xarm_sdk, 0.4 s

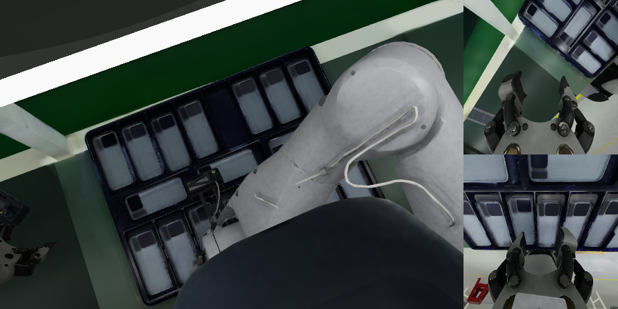R 230 10 89, 21 1 -98, 4 -100 0, 61. L 334 341 205, 32 -38 -87, -77 -64 -1, 68. Camera 193 19 1003, 18 -7 -98, -37 -93 0
right.set_servo_cartesian([229.8, 10.4, 88.9, -179.7, -11.9, 2.3])
right.set_gripper_position(428)
left.set_servo_cartesian([333.6, 340.5, 205.2, -179.6, -30.0, -50.5])
left.set_gripper_position(476)

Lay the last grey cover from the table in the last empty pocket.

right.set_servo_cartesian([236.6, -41.9, 90.9, -179.8, -11.9, 2.0])
right.set_gripper_position(424)
left.set_gripper_position(480)
